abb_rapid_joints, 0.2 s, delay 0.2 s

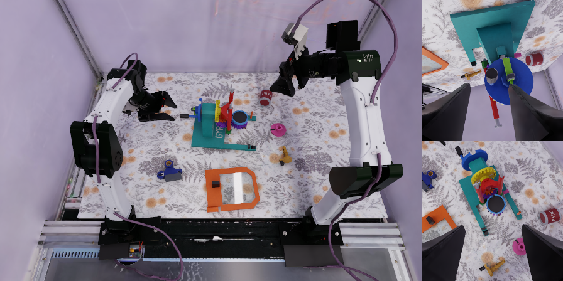R joints 4 95 121 -72 -45 -35, 359 -165 387, 44 75 -49, 87 -50 1, 69. L joints -10 110 98 -68 23 -91, 395 177 172, 16 -40 -90, 98 -7 21, 45. Camera -194 15 965, 51 2 -86, 1 -100 -1
T_ROB_R: MoveAbsJ [4.3,95.3,120.9,-72.0,-45.3,-35.0], vmax, fine, tool0;
T_ROB_R: g_MoveTo 69.2;
T_ROB_L: MoveAbsJ [-10.1,110.4,98.1,-68.4,22.7,-90.9], vmax, fine, tool0;
T_ROB_L: g_MoveTo 44.8;

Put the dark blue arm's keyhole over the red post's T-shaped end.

T_ROB_R: g_MoveTo 69.8;
T_ROB_L: MoveAbsJ [-9.4,110.0,99.3,-69.8,23.3,-89.8], vmax, fine, tool0;
T_ROB_L: g_MoveTo 45.1;
